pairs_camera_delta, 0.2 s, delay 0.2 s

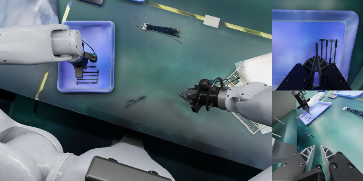R 176 11 739, -68 -9 73, 58 -67 46, 14. L -225 -105 843, 1 16 99, 1 99 -16, 3. Camera 855, 0 -15 -99

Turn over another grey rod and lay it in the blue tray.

R: position x=+0 y=+0 z=+0 grip=-1 | L: position x=+5 y=+4 z=+20 rotation rx=+0.0 ry=+0.1 rz=+0.4 grip=-3
